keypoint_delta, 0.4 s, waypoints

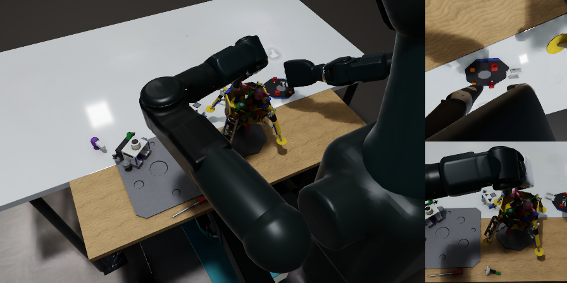R 257 800 903, -21 84 50, -98 -18 -10, 34, tips -29 53 215, -22 103 208, -28 67 143, -46 80 131, -69 89 130. L 72 676 758, -25 94 22, 53 -6 85, 27, tips 7 69 218, 1 117 214, 16 73 153, 34 84 140, 58 94 142. Camera 901, 0 78 63, 100 0 0

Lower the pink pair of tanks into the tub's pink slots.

R471540495518479526525492527t500500500i500500500 L500502499489501478518499525m500500500
